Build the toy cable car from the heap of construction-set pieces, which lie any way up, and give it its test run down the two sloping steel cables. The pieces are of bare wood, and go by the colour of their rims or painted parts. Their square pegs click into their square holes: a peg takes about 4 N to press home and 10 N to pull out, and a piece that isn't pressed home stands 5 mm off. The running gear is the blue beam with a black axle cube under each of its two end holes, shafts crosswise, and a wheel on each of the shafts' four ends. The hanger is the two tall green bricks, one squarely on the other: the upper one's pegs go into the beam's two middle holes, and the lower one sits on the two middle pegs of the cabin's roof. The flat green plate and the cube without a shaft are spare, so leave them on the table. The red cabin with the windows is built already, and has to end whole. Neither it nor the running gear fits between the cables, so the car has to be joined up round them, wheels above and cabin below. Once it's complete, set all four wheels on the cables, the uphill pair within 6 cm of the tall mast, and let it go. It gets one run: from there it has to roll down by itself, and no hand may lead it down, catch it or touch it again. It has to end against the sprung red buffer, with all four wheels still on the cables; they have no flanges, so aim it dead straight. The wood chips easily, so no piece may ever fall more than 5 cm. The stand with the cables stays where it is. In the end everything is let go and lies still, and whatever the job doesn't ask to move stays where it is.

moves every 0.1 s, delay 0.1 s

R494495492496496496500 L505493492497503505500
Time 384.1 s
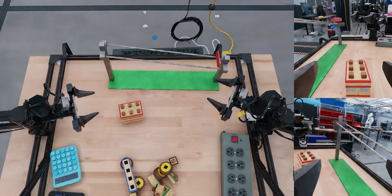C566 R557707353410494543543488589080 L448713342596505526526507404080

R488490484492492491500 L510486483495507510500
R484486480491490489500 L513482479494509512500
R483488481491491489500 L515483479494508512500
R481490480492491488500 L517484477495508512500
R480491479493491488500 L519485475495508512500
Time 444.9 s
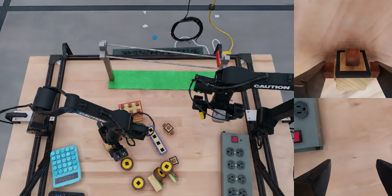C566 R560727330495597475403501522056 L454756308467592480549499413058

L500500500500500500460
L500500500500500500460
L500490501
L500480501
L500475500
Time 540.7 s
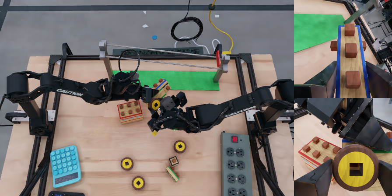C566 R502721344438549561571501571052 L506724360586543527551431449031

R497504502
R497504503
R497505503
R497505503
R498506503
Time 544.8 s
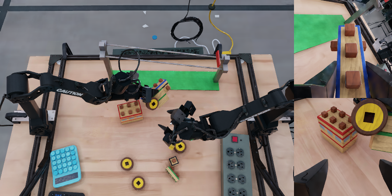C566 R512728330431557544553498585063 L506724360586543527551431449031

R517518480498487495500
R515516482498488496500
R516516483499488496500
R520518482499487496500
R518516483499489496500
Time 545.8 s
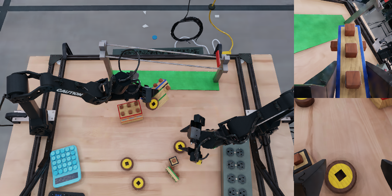C566 R530743313428569511514499599067 L506724360586543527551431449031

R510506494499495499500
R510507493500494498500
R508506494500495498500
R506504496499497499500
R506504497499497499500
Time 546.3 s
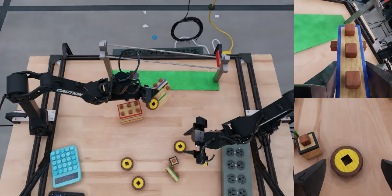C566 R534746310429570505507500600067 L506724360586543527551431449031

R504503497
R504503497500498500500
R504503498
R504503498500498499500
R504502498
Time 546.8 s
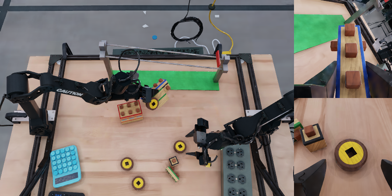C566 R536747309429571502504500600067 L506724360586543527551431449031

R502501499
hold
hold
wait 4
R494505500
R487509500
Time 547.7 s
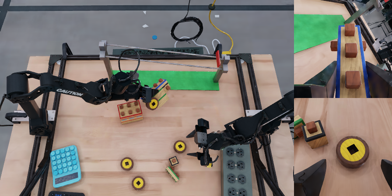C566 R536748308430571501503501600067 L506724360586543527551431449031

R484512500
R485512499
R487513500
R488513501
R492508500500499501460
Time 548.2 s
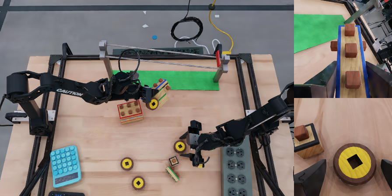C566 R530754309430571502503501600067 L506724360586543527551431449031

R497502500500499501460
R500500500500500500460
R500500500500500499460
R500501499500500500460
R500501500500500500460
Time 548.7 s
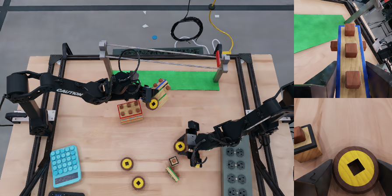C566 R528755309429571501502501600052 L506724360586543527551431449031

R500491500
R499481499
R499474500
R500473500
R501484500
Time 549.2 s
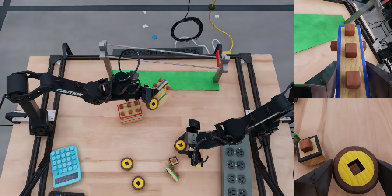C566 R529747309430571501502500600052 L506724360586543527551431449031

R500494500
hold
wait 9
R492490510505500505490 L501499494498506502490
R485481519509500510490 L501497488496512502490
R487483518508500509490 L501498489497511502490
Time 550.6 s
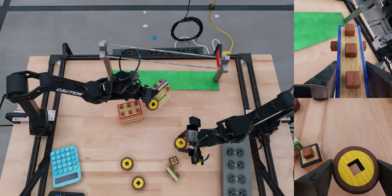C566 R527743311427568503502497600052 L506724359587545522550430448031

R489482518509500509490 L499497489497511501490
R488479522511501510490 L499494487496513501490
R490483519510501508490 L498496488497512501490
R492482520510502508490 L498495488497511501490
R493479524511503509490 L496493487496513501490
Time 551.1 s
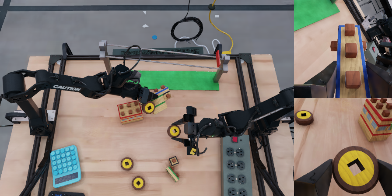C566 R520734320417554514504481598052 L505722353588548501540427444031

R494481521510503508490 L496493488496511500490
R496482521510503506490 L498496494498506499490
R497478524512504507490
R497481522511504506490
R499484518509504505490
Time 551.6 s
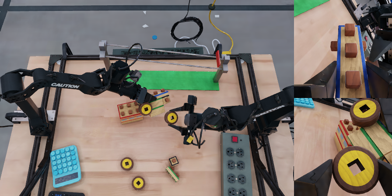C566 R517723332412538527513464592052 L504720349588547489534425443031

R501484517508504505490
R501486516508504504490
R500488513507503503490
R500491510505502503490
R500495509503502502490
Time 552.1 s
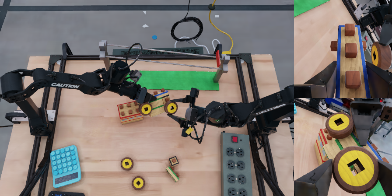C566 R517716339411527536520454586052 L504720350588547489534425443031

R499500508503502501490
R499502507
R499502506
R499501505501500501490
R499501504
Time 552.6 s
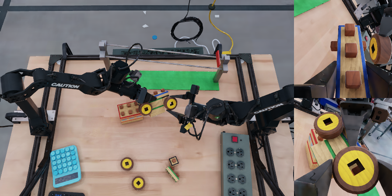C566 R517716343411524539524451584052 L504720350587547489534425443031

R499501505502501500490
R499502504
R499501503
hold
hold
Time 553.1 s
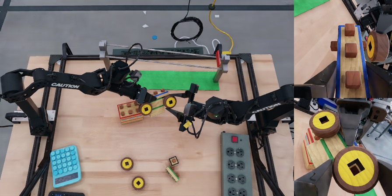C566 R516716345411523540524449583052 L504720349587547489534425443031

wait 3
R499501501
R499502501
R499503502
R499504503
R499505503
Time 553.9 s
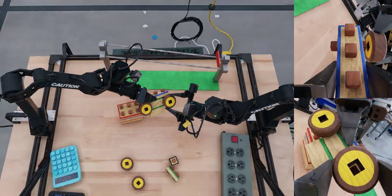C566 R516717346411523540525450583052 L504720349587547489534425443031

R498504502
R498506503
R498507504
R499508504500500501490
R499508505
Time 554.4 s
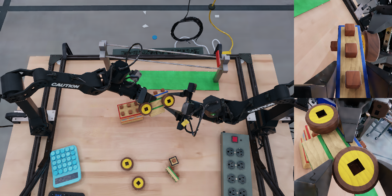C566 R515719347411523540525450583052 L504721350587548490534425443031

R499508505 L500498499
R498509504500499500490 L500498498
R499509505
R499508505500499501490 L501499498
R500507504 L502496498
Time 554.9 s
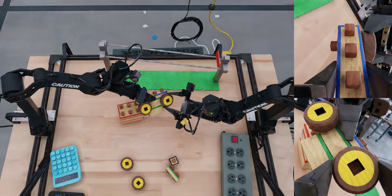C566 R514722349410520539525451583052 L503723351586550491537426444031

R501504502 L502494497
R501498499 L502494497
R502495496500501498490 L502495497
R502493494500502497490 L502494497
R502491494500502497490 L502495497
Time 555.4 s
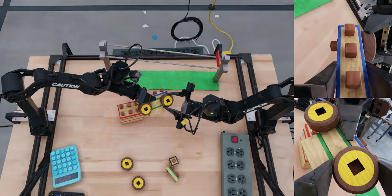C566 R514721348410521539524450583052 L504722350587549490536425444031

R502496497 L501498499
hold
L499502501
hold
hold
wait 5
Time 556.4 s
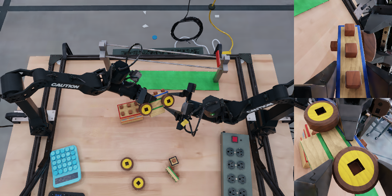C566 R514720347412523541525449583052 L504720349587547489534425443031

hold
hold
R500500500500500500514
R500501500500500500513
R500500500500500500511
hold
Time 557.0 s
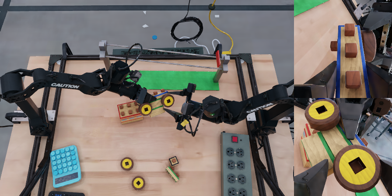C566 R515720347412523540524449583063 L504720349587547489534425443031

hold
R499498501
hold
R506494495
R513490489
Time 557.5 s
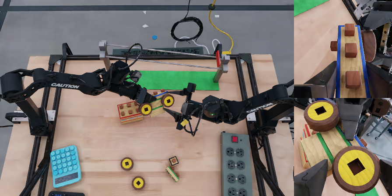C566 R515719347411523540525449583063 L504720349587547489534425443031

R514489486
R512490486499499500500
R501494483498498499500
R491497478497497498500
R486497476496496498500
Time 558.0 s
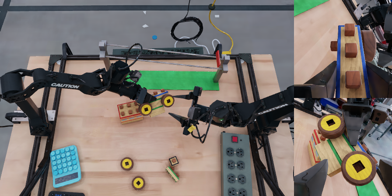C566 R518715339411524538522451584063 L504720349587547489534425443031

R486498475496496497500
R488498474497496497500
R488497473497496497500
R488498473497496497500
R488499474496496497500
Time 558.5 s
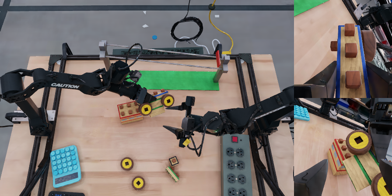C566 R512714326410531530514455588063 L504720349587547489534425443031

R486503476496495496500
R482506478495495495500
R480509479495494495500
R481510480495494495500
R481511480495494495500
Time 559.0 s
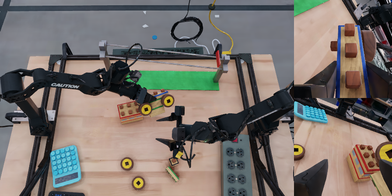C566 R504716315410539520504461592063 L504720349587547489534425443031

R481511480494495494500
R482512479494495494500
R483513479494495494500
R484514480494495494500
R484514479494495494500
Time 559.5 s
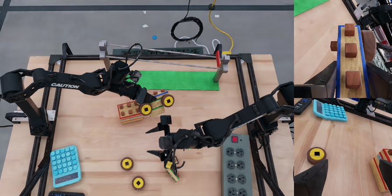C566 R494723304414551507491472596063 L504720349587547489534425443031

R485515479494495494505
R486515480494495494505
R487517480494495493500
R488518480494496493500
R488519485494496493500
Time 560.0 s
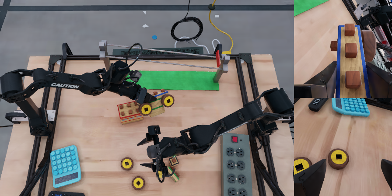C566 R487731294420560494481484597067 L504720349587547489534425443031

R488522490495496493500
R490523497496496493500
R492521500496497494500
R493516503497498496500
R496510501498499498500
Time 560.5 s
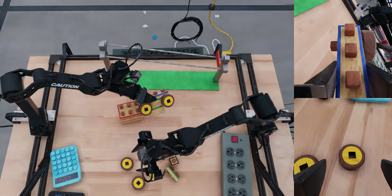C566 R483740292427567486475493597067 L504720349587547489534425443031

R497509502498499498500
R497508501498499498500
R497508501498499498500
R498508501499499498500
R499507500
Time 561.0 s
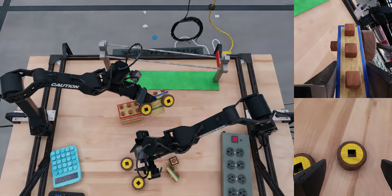C566 R482744293430569482473497596067 L504720349587547489534425443031

R499506500499499498500
R498505500
R498505501499500498500
R499505500
R499502500
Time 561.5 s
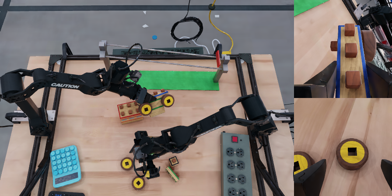C566 R481747293432571481472499596067 L504720349587547489534425443031

R500502501
hold
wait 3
R492508498499499500500
R483515495
R480518494
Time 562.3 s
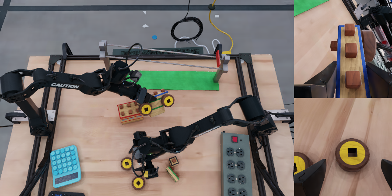C566 R478750293432571480472501596067 L504720349588547489533425443031

R481518495
R489511496
R496504499500500500460
R500500499500500500460
R500500499500500500460
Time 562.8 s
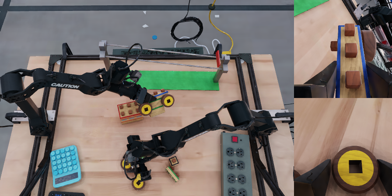C566 R474755291432571479472501596054 L504720349588547489533425443031

R500500499500500500460
R500500500500500500460
R500500500500500500460
R500490500
R500480500
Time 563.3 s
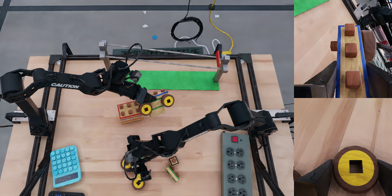C566 R474755291433571479472501596051 L504720349588547489533425443031

R499473500
R500474500
R501484500
R501494500
hold
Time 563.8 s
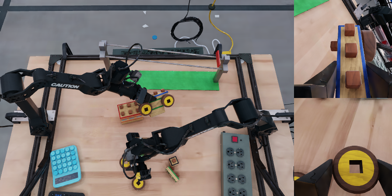C566 R474745291432571479472501596051 L504720349588547489533425443031

hold
R510490501 L487494502
R521480502 L473488503500500501490
R526475502 L466485504
R517484501 L479490502
R519486502 L478493500
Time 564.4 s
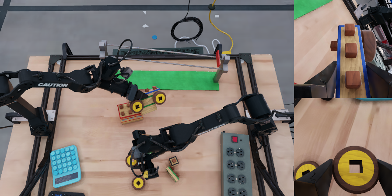C566 R481738291432571479471501596051 L495716351587548489534425443031

R525483503 L470493500
R529480505 L465491500
R531481504 L466492498
R532482505 L466495496501500500490
R531485505 L467497496
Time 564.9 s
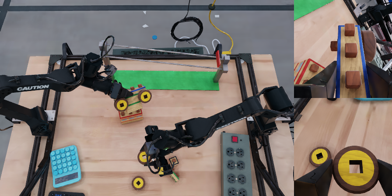C566 R494729293432571479471501596051 L480712350587547489534425443031

R530486508 L474499494503502500490
R531486512499499500490 L480500492506504499490
R524490511 L486501492506504499490
R515488518496497503490 L493502492509505499490
R511485525494495506490 L499503491512507499490
